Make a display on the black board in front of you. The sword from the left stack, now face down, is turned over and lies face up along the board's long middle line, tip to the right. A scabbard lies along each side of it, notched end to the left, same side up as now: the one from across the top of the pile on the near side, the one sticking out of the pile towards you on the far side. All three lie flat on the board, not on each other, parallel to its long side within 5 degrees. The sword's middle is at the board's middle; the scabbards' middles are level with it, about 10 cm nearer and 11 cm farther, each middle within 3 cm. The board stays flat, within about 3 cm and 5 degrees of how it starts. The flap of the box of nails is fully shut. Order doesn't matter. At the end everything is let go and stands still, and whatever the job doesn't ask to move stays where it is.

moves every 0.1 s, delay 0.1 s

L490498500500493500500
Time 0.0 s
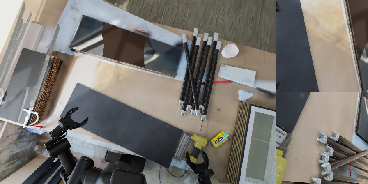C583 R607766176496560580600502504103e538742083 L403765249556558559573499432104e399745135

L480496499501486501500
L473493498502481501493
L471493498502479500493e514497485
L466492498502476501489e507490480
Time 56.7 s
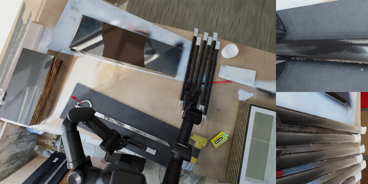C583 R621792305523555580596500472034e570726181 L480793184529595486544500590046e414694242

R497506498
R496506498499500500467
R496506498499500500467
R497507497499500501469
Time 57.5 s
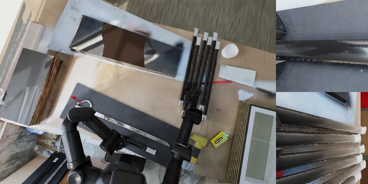C583 R621792305523555580596500472032e570726181 L480793183529595486544500590046e414694241

R497506497
R497507497
R497506498
R497506498
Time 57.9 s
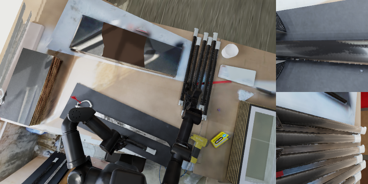C583 R621792305523555580596500472032e570727181 L480793183529595486544500590046e414694241

R497506497
R497506497
R497507497
R498506498
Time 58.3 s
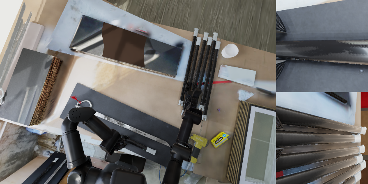C583 R621792305523555580596500472032e570727181 L480793183529595486544500590046e414694241

R498506498
R497506497
R497506497
R497507497
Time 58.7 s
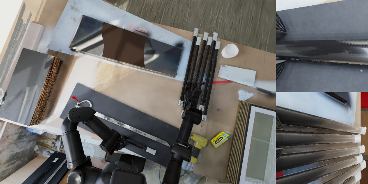C583 R621792305523555580596500472032e570726181 L480793183529595486544500590046e414694241

R498506497
R498506497
R497498495 L500486500
R497489493 L500472500
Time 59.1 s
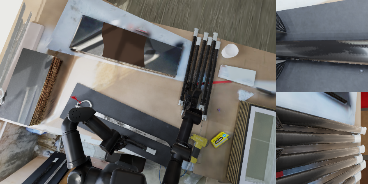C583 R621792305523555580596500472032e570727180 L479793183528595486543501590046e414693241

R497480492 L509456515501494498500
R498473491502500499490 L515449529501488497500
R497467488505500499490 L524455549502480495500
R495467484506500499490 L529466560502475495500
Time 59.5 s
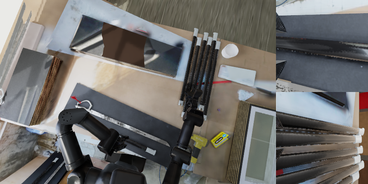C583 R619785302523555580596500473032e571734173 L481778188530595487533503594046e410683241

R487472481505498498490 L529472565501471496500
R478475480506496497490e504519464 L528472564500471496500
R468481480506495497490e501519463 L528472564500472496500
R464486479504494497490 L528472564500472496500
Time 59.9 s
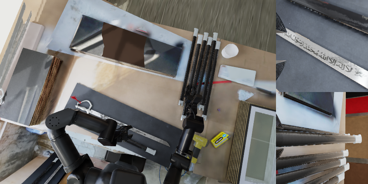C583 R613773295522548585597499476032e572741160 L492767210536593498495504600046e403675239

R457489480504492497490 L527472563500472496500
R458488481505492497490 L526473561500472496500
R458489481504493497490 L526474560500472496500
R456489481504493497490 L526474559500473497500e516486502
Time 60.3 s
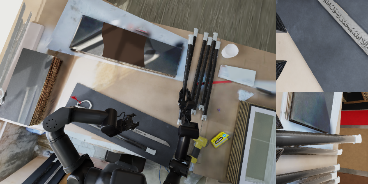C583 R597769288515543589599495485032e571747148 L502757234538592512456507589046e404671238

R456488481505492497490 L526475558500473497500e520486503
R457489481505492497490 L526476558501473497500
R458489481504493496490 L525478556500473497506
R457488481504493496490 L525478555499473497506
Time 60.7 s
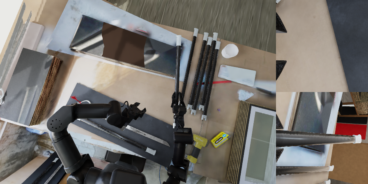C583 R580764281508537593600491495032e569750137 L512748256534591525425510565047e412667240

R456487481505492497490e490506477 L526478555499473496507
R457487481505492497490e490505477 L526479554500473496500
R456488481505493498490 L525481552499473497505
R456487481505493497490 L526481551499473497500
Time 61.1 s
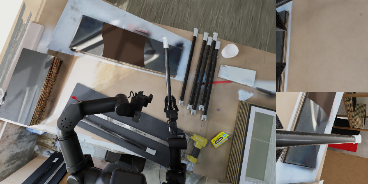C583 R563760274500531595599486505032e566752129 L522740279525590535406514530053e424666241

R461488482504493497490 L526481550499474497505
R464489484503494498490 L526482547499475497500
R472490488503495498490 L521486537499481497500
R476491490503496499490 L517490526499486498500
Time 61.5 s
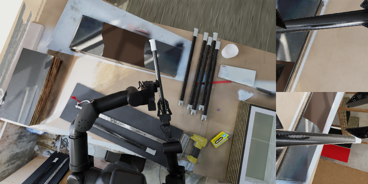C583 R549756268493527596598482512032e565752123 L530733299514590541402518495058e442667240

R487495494502498499490 L509495513500493499500
R494496497 L506498503
R499497499 L502499499
R500496500
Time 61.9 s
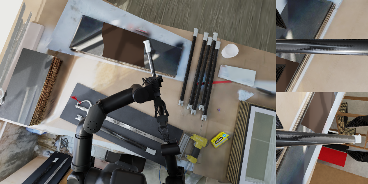C583 R544755266490526596597481515032e565752121 L533732303511590542403519485058e450669239

R500497500
R500497500
R500497500
R500497500
R500497500
R500497500
R500498500
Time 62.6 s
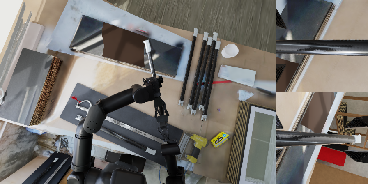C583 R544755266490525596597481515032e565752121 L534731303512590542403519486058e450669239

hold
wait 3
L501514506500500500494
L503527511500500500494
L502534510499500501493
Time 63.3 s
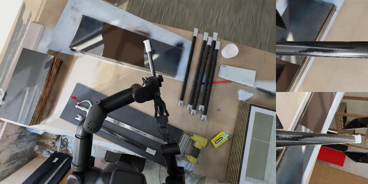C583 R544754266490525596597481515032e565752121 L534733305513590543403520486056e451670238

L503533507
L502520504499500500460
L500510500499500501460
L500503499500500501460
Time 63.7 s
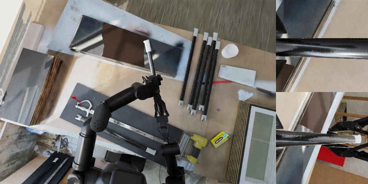C583 R544754266490525596597481515032e565752121 L535743308513590542403520486038e455675238

L500502500500500500470
L500502500500500500470
L500501499500500500470
hold
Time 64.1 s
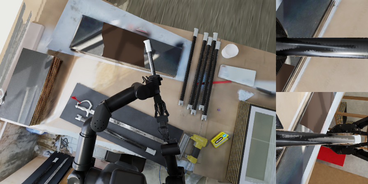C583 R544754266491525596597480514032e565752121 L535743308512590542403520486031e455675238

hold
hold
hold
R500500500500500500517
R500500500500500500517
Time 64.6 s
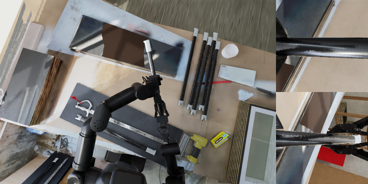C583 R544754266491525596597480515032e565752121 L535743308512590542403520486031e455675238

R500500500500500500515
R501502500499500500507
hold
hold
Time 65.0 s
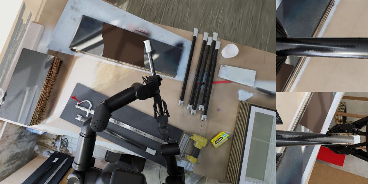C583 R544754266490525596597481515047e565752121 L535743308512590542403520486031e455675238

hold
hold
R499488491
R498476482
R509470467500502501500
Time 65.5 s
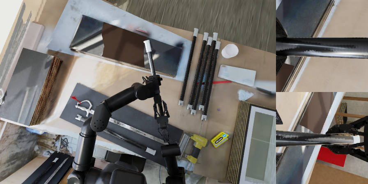C583 R543751264490525596597481515047e565751119 L535743308512590542403520486031e454675238

R521472456498505502500
R538489452496509502500 L494503493500507502490
R548502453496511503500 L489506485500513503490
R554514452494512504500 L479508478500520505490
